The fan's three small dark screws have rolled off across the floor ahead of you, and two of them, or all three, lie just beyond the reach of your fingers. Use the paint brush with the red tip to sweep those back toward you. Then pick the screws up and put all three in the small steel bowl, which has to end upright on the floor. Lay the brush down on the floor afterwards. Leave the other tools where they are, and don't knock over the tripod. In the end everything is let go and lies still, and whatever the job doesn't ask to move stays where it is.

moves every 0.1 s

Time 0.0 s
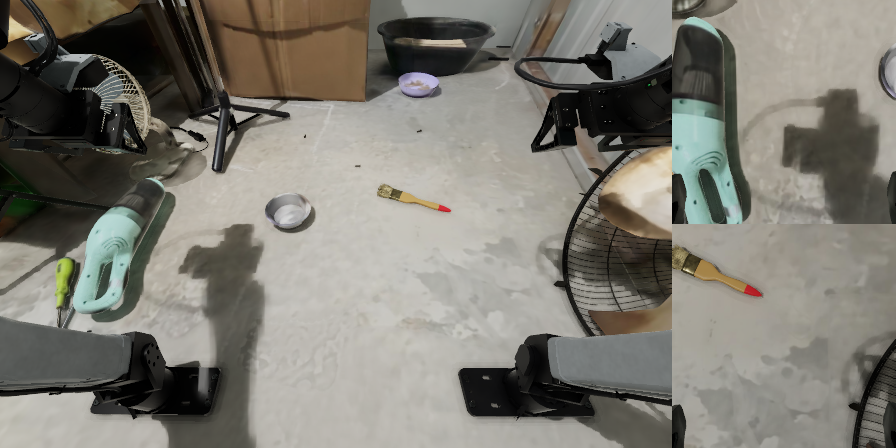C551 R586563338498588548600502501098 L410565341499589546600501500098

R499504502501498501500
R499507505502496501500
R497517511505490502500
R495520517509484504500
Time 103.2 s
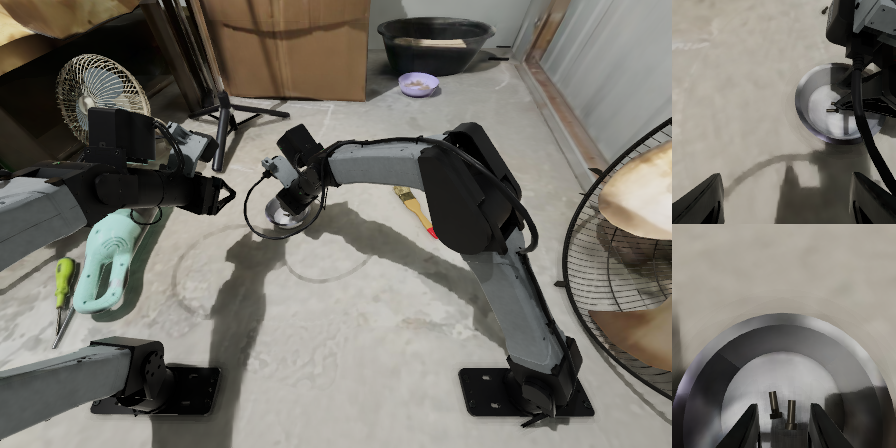C551 R466625370448578534554499584025 L440596351527567569593501462062

R517447499506505509500 L508504510500503500500
R518456500505505508500 L508504511
R524465500504507506500 L513504519502505500495
R534475500503509504500 L520501526504508499495
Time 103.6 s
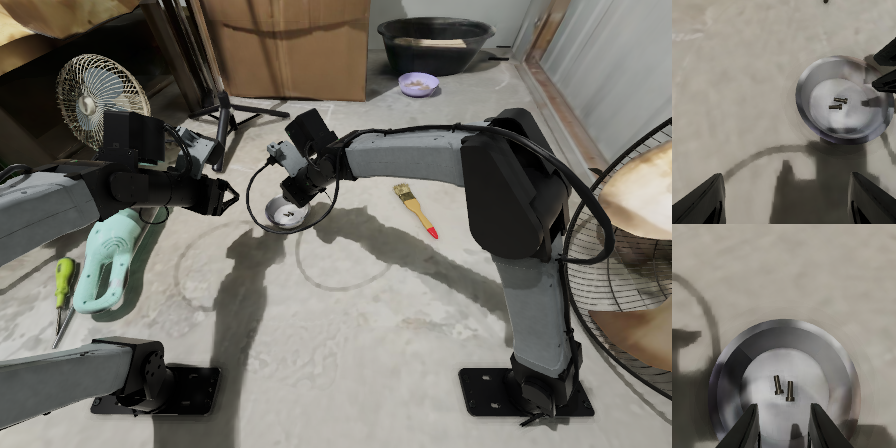C551 R471614367445574539557500582025 L441600354528570566592500461059

R544483497501511502500 L525502533504510499500
R546481498502512502500 L528501538505511499500
R544477499503512503500 L531499540507512498500
R544477499503512503500 L533499541507513498500
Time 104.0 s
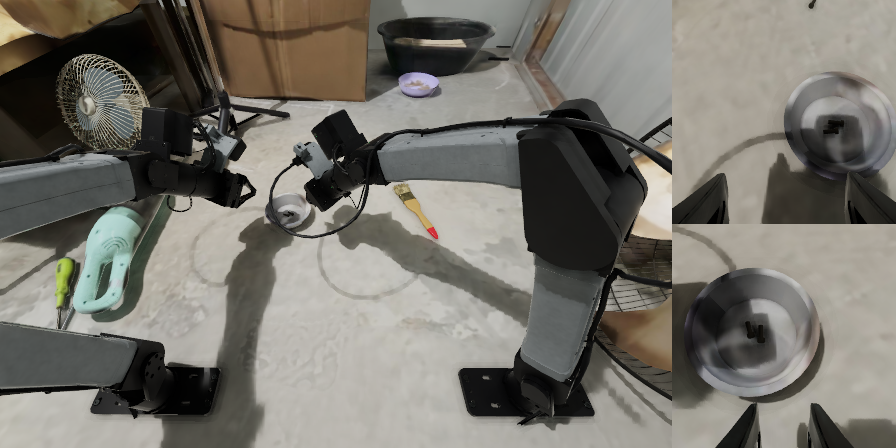C551 R486612363450575543566500575025 L447605364534570563588499453057

R530481501503509503500 L525496530507511498500
R531483501503509502500 L525497530506511498492
R534485499502510502500 L527498531506511498492
R544486495501511501500 L532502538506513498495
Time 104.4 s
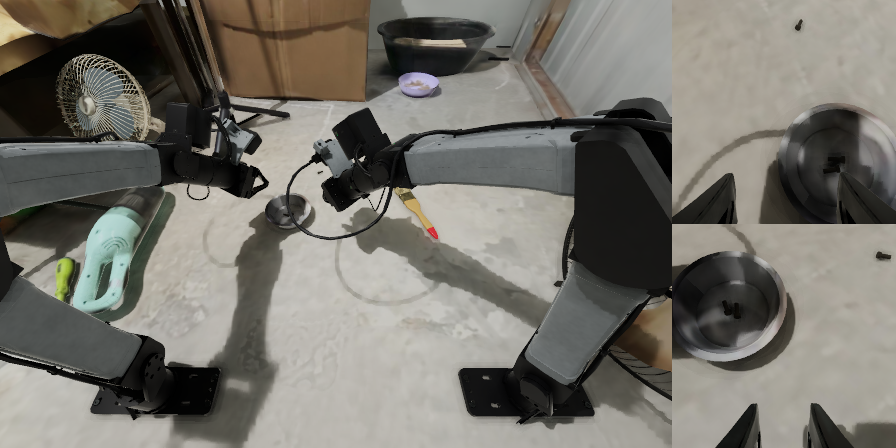C551 R496610361454574548572500570025 L453608374540569561584499446050

R534485499502509502500 L526501527505511499500
R534484499502509502500 L525502526504511499495
R536488496501510501500 L527501529504512499500
R544490493500511500500 L532504537504513498500
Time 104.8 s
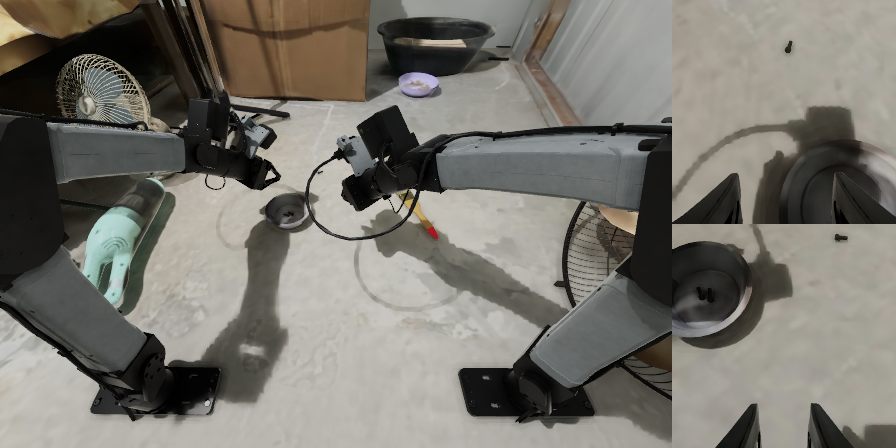C551 R507606360457573553578500563025 L460610383545568558579500439045

R535489496501509500500 L526505525503511498500
R535489495500509500500 L526507522503511499500
R538492493499509499500 L527506525503512499500
R547495489498511499500 L533507534503513498500
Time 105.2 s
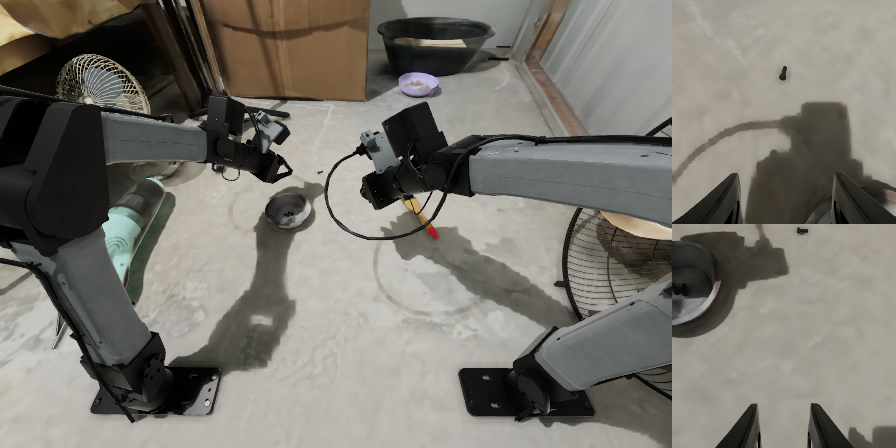C551 R517603358461572557583500556025 L466613393550566556574501432045

R538495492498509499500 L526507523502511499500
R537494491498509499500 L525511518500511499492
R538495491498509498500 L526512518500511499492
R547497487497510498500 L530514527500513499500
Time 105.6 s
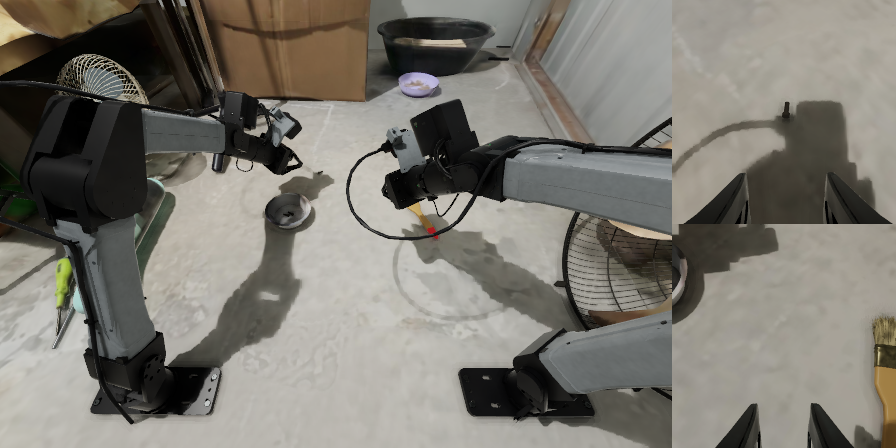C551 R528601356466572561588500548025 L472616402555564553568503427038

R537497490498508498500 L524515516499511500500
R536496489498508499500 L522519509498509500500
R537497488497508498500 L520520506497508500500
R545498485497510498500 L523522511498508499500
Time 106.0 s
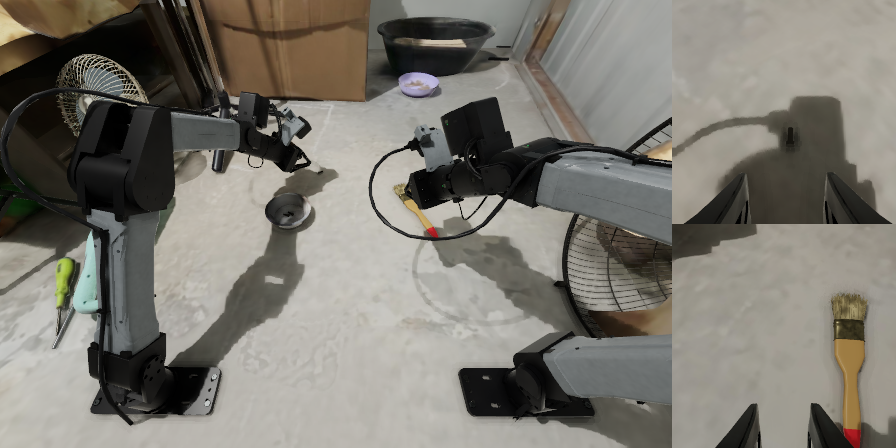C551 R540598354472572564592500540025 L477620408558564550563503423038

R535498489497507498500 L519519508498507499500
R534498487497507498500 L516522502497505500500
R535499487496507498500 L515521499498504500500
R542499484496508498500 L516521502499504499500
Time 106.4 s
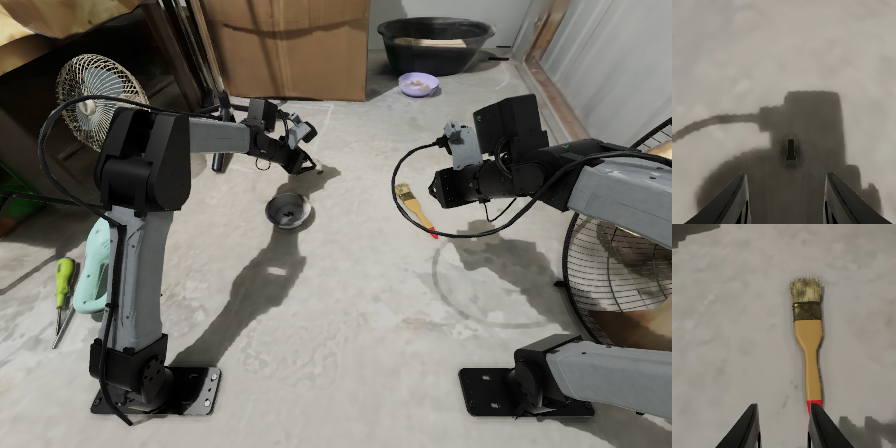C551 R551596352480572566596500529025 L480626411559565547561502421038

R533499487497505499500 L514517501499504499500
R527500486497503499500 L512514502500503499500
R522502487496501499500 L510508502
R522502487496502499500 L510505503501502499500
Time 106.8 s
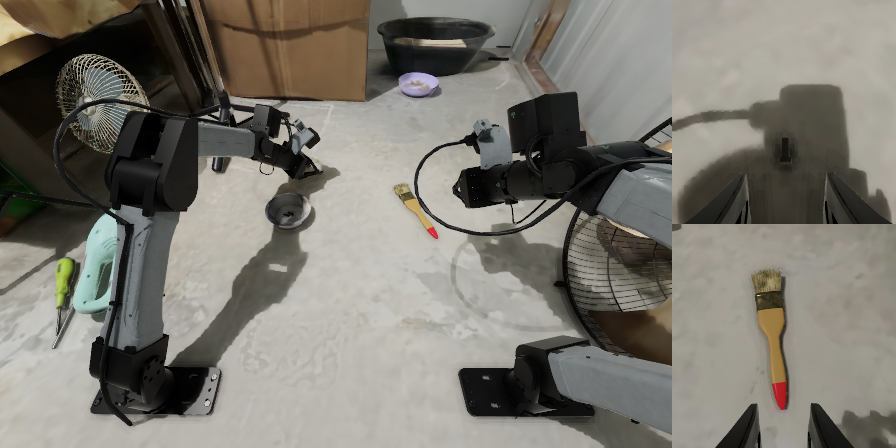C551 R562594350486572568598499521025 L481629411560566546561501421038

R519501489497501499500 L511505503501502499500
R514501490497500499500 L510507502
R511502491497499499500 L509507501
R509502491497499500500 L508506501
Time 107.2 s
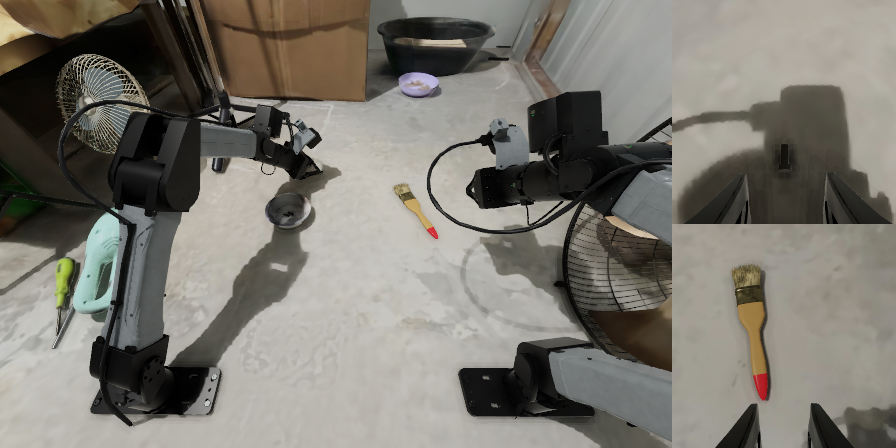C551 R567594348489573567598499518025 L482630411560565546560501420038

R508502492497499500500 L508505501
R508501492498499500500 L508505501
R508501493498499500500 L507505501
R507500493 L507505501
